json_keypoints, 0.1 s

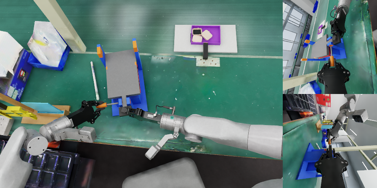R 390 13 120, 55 84 1, 0 -1 100, 19. L 445 99 118, 36 -79 -50, -70 13 -71, 16. Camera 142 -60 857, 37 0 -93, -31 -94 -12
{"right": {"points": [324.3, -88.1, 119.1, 389.7, 12.7, 100.7, 389.7, 12.3, 139.6]}, "left": {"points": [402.1, 193.2, 178.3, 432.9, 101.3, 105.3, 457.7, 96.5, 130.5]}}

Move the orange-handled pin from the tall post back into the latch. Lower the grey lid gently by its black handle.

{"right": {"points": [323.5, -88.2, 119.1, 388.9, 12.6, 93.9, 388.9, 12.2, 145.9]}, "left": {"points": [400.4, 188.0, 179.1, 436.4, 94.8, 111.9, 450.2, 92.1, 126.1]}}
